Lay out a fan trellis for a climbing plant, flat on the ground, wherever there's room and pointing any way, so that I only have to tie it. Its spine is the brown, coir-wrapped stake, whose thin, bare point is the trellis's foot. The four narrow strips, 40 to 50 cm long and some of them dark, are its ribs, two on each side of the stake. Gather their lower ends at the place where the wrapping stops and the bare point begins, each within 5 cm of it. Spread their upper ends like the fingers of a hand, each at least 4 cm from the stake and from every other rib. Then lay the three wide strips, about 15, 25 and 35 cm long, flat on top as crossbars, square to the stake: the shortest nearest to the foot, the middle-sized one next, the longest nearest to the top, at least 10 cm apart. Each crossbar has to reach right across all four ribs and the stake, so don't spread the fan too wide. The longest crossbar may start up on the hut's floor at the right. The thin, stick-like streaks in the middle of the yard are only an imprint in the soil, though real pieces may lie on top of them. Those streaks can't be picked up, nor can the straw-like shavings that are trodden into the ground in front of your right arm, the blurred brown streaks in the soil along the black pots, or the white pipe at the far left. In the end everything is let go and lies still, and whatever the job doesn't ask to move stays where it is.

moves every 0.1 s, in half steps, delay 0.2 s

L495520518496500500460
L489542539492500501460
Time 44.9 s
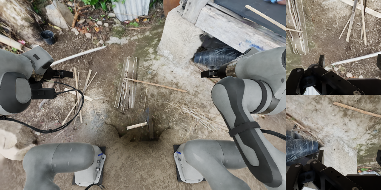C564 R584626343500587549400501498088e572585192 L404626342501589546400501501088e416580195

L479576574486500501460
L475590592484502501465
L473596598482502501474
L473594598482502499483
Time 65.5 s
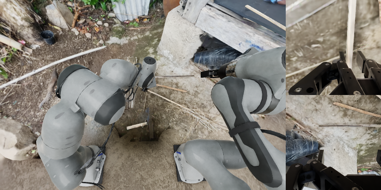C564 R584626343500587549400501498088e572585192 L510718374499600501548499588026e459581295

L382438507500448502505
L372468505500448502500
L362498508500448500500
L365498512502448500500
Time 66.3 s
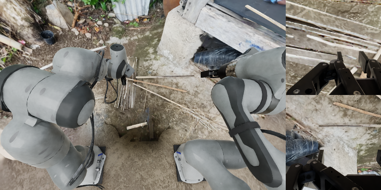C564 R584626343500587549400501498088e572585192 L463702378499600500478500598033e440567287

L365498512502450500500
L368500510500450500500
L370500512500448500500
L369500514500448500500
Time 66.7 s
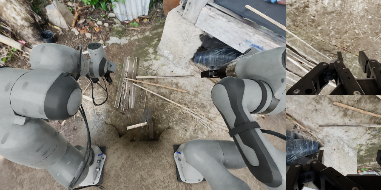C564 R584626343500587549400501498088e572585192 L434702381499600500442499582033e432565288

L369504514500448500500
L369510514500450500500
L387534514500454500500
L401556513500456498500
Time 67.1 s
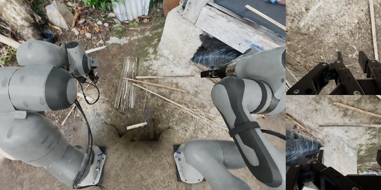C564 R584626343500587549400501498088e572585192 L406702384499600500415499553033e427567292

L451566510500476500500
L487556509
L511524507e493510515
L500504504e488500503
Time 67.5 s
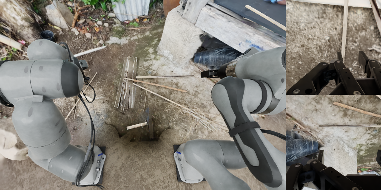C564 R584626343500587549400501498088e572585192 L389713385499600500405499531033e426573302

L494494500
L502496500
L504500500
hold
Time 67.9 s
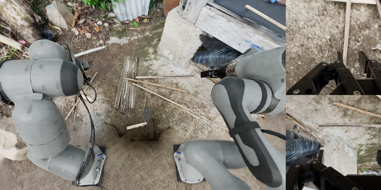C564 R584626343500587549400501498088e572585192 L390715386500600500405500532033e426574304

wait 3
L500506500
L502512498
L502518498
L502518500
L500516498
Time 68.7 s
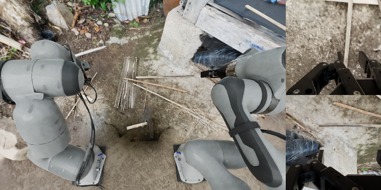C564 R584626343500587549400501498088e572585192 L390717385499600500405499531033e426575305

L500512498
L502512500
L502512500
L500510502
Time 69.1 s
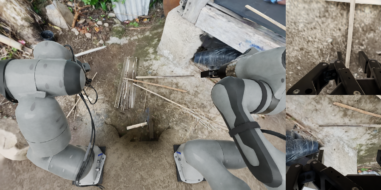C564 R584626343500587549400501498088e572585192 L390719385499600500405499531033e426576306

L498508502
L500506502
L500508502
L500510502
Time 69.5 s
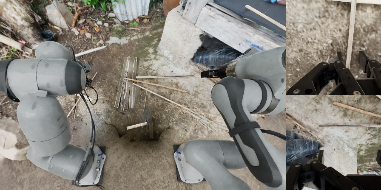C564 R584626343500587549400501498088e572585192 L390720385499600500405499531033e426577307

L500510502
L500508502
L500510500
L500512500
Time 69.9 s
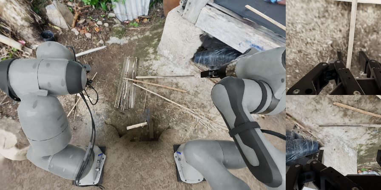C564 R584626343500587549400501498088e572585192 L390722385499600500405499531033e426577308

L500514500
L500500500
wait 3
L500500500500500500468
L500500500500500500468
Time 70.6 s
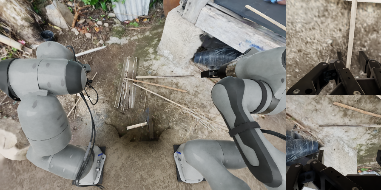C564 R584626343500587549400501498088e572585192 L390721385499600500405499532033e426577308

L500500500500500500471
L502500500500500500480
L500500500500500500490
L500500500500500500494
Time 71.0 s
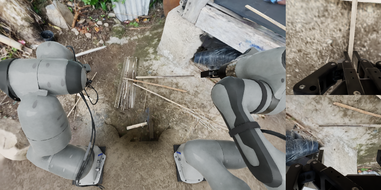C564 R584626343500587549400501498088e572585192 L390721385499600500405499532009e426577308

L500500500500500500494
L500500500500500500494
L500468500
L500436500
L530394500500482498494
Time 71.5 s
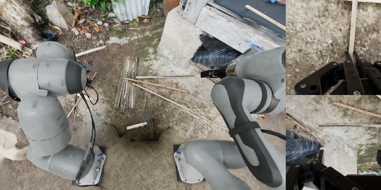C564 R584626343500587549400501498088e572585192 L390720385499600500405499532007e426575305

L558380500500466498494
L603412504500458502494
L625450507500454502494
L637490510502452502494
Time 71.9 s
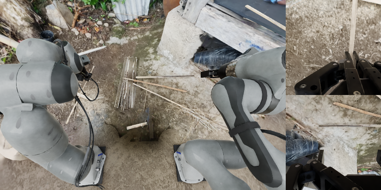C564 R584626343500587549400501498088e572585192 L401698387501600501401500511007e428567294

L637496514502452502494
L635498512502452502494
L637500514502452502494e540510501
L640500516502450502494e542514505
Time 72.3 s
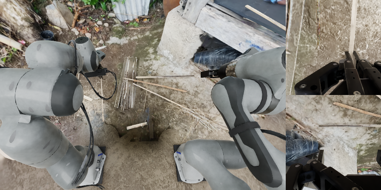C564 R584626343500587549400501498088e572585192 L431697389499600502403500475007e435566289

L636500516502450502494
L638498516500452502494
L642500516500452500494
L640500518502452502494
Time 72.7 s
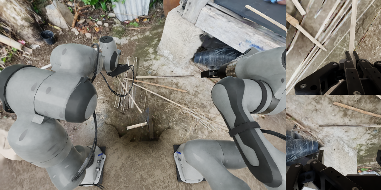C564 R584626343500587549400501498088e572585192 L456697391497600503417499445007e443569289

L638500516502452502494
L642500516500452502494
L640500518500450502494
L638510518500450502494
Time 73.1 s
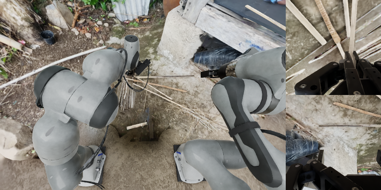C564 R584626343500587549400501498088e572585192 L486697393495600503442500419007e457577290

L640520516500452502494e558576528
L613556514498456502494e553586536
L583582516498458502494
L539582511500476500494
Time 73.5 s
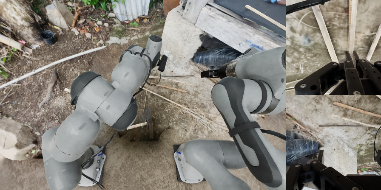C564 R584626343500587549400501498088e572585192 L517702396493600501479500402007e472592294

L518560503
L502518500
hold
L504498500
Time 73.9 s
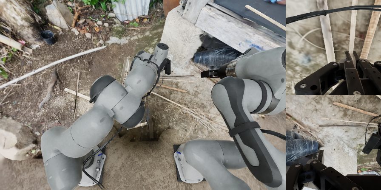C564 R584626343500587549400501498088e572585192 L522715397492600501489500401007e477603298

hold
hold
hold
hold
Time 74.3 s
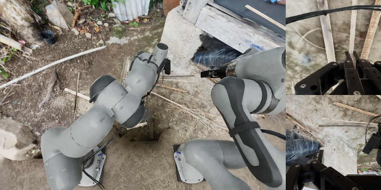C564 R584626343500587549400501498088e572585192 L522715397492600501489500401007e477603298

L504510502498502498494
L506524502498504498494
L504528504
L502524504
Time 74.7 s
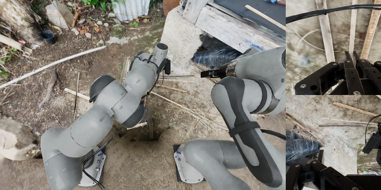C564 R584626343500587549400501498088e572585192 L522716397493600500488499401007e476604299

L502514502
L500510502
L502508502502500500514
L502502502502500500513
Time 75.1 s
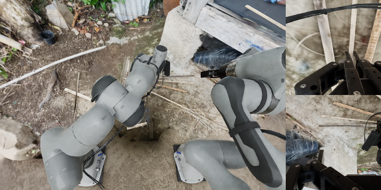C564 R584626343500587549400501498088e572585192 L522720397493600500487499401007e477606300

L500500502500500500513
hold
hold
hold
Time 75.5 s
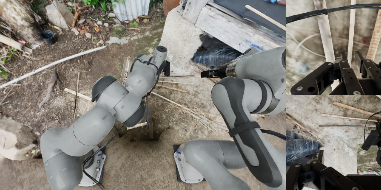C564 R584626343500587549400501498088e572585192 L522721397493600500487499401020e477606300

hold
L500468500500502500500
L498436498
L457408483500516500515
L414408470500530500515
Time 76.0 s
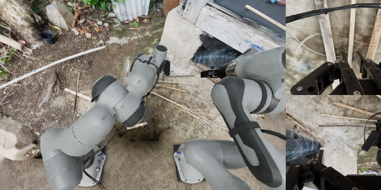C564 R584626343500587549400501498088e572585192 L523718398494600500486499401020e476604299

L375446457500532498512
L366474454500532498500
L364500452500532498500
L366500454502532498500
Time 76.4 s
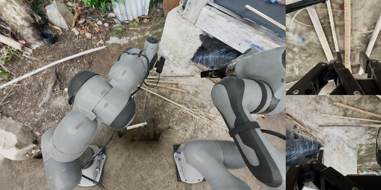C564 R584626343500587549400501498088e572585192 L505702392494600501467499406035e467585292

L366498454502532498500
L364498454500532498500
L366500454500532498500
L366498456500532498500
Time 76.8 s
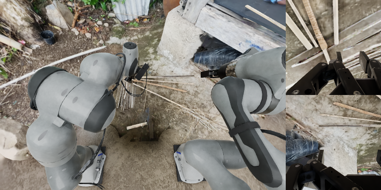C564 R584626343500587549400501498088e572585192 L477702383496600502446499416035e452572287

L368500454500532498500
L368500454500534498500
L368498456500534498500e416472474
L368498454500532498500
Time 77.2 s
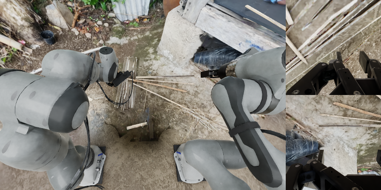C564 R584626343500587549400501498088e572585192 L448702375497600501427499431035e437564282

L366498456500532498500
L370500455500532500500
L370500455500532500500
L370498455500534498500
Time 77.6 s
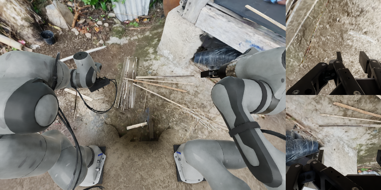C564 R584626343500587549400501498088e572585192 L420702365499600501413499451035e421559277

L368502456498534498500
L368506456498532500500
L381524461498530500500
L391540464500530500500
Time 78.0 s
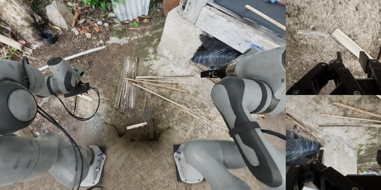C564 R584626343500587549400501498088e572585192 L392702356500600500404500473035e413558273

L439556482500518500500
L480556497
L507532508
L498508502
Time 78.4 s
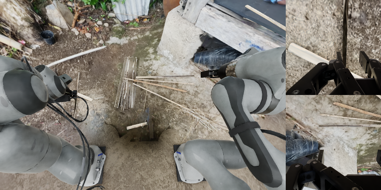C564 R584626343500587549400501498088e572585192 L374710350500600499401500489035e415561281

L500494498
L502496496
L502502498
hold
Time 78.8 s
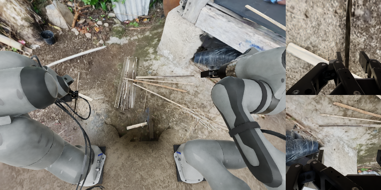C564 R584626343500587549400501498088e572585192 L374713351500600500401500489035e417563286

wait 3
L500506498
L502512498
L502516500
L500516502500498500500
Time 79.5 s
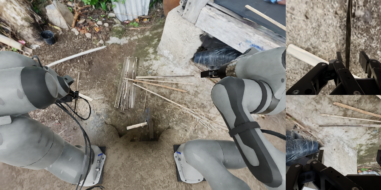C564 R584626343500587549400501498088e572585192 L374714350500600499401500489035e418563287

L500514502
L500514502
L500514502
L500516502
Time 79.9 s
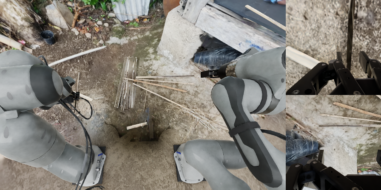C564 R584626343500587549400501498088e572585192 L374716350500600499401499488035e419564290

L500510502
L500508502
L498506502
L498508502
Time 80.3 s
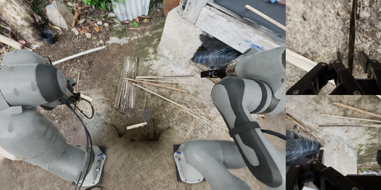C564 R584626343500587549400501498088e572585192 L375719350499600499401499488035e419566293

L500506502
L502504502
L500504502
L498506500
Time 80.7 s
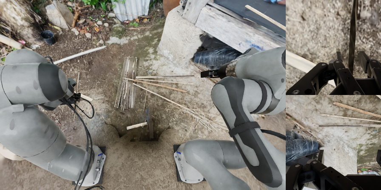C564 R584626343500587549400501498088e572585192 L375720350500600499401499488035e420567294

L498506502
L500504502
L500504502
L500500500
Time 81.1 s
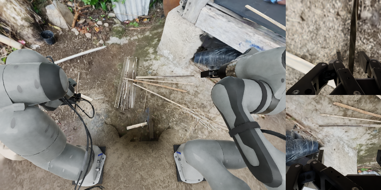C564 R584626343500587549400501498088e572585192 L374721350500600499401500488035e419567295

hold
hold
hold
L500500500500500500466
L500500500500500500466
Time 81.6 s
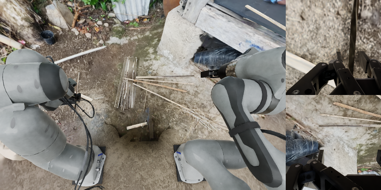C564 R584626343500587549400501498088e572585192 L374721350500600500401500488035e419567295

L502500500500500500469
L504500500500500500478
L502500500500500500487
L502500500500500500491
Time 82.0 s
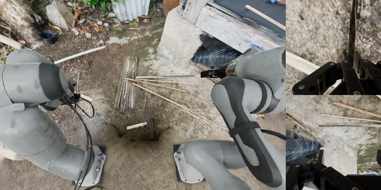C564 R584626343500587549400501498088e572585192 L374721350500600500401499488012e419567295

L500500500500500500491
L502468500500500500491
L502434500
L527400506500514498491
